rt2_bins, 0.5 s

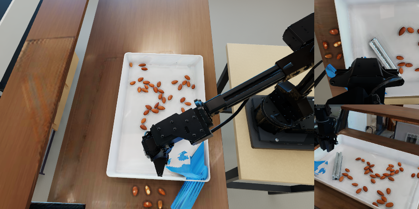R 312 138 65, -1 0 -100, -6 -100 0, 17. Camera 320 241 541, 2 -44 -90, -100 -4 0

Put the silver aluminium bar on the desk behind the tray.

0 119 104 125 127 128 200 176
